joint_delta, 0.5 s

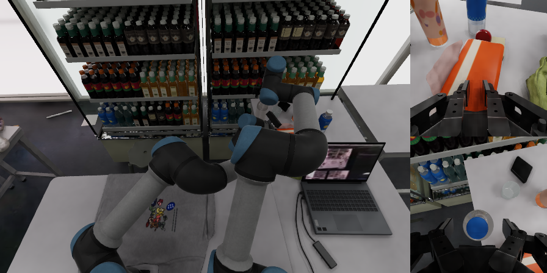R joints -196 -50 63 -126 -88 -6, 848 -344 230, 38 -7 -92, -17 -98 0, 72. L joints -228 -27 57 -168 -107 15, 693 -421 102, 27 -73 -63, -94 -34 0, 20. Camera -54 -59 987, 64 3 -77, 2 -100 -2

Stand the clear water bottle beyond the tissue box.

R500501500502500500428 L501502502505501500501
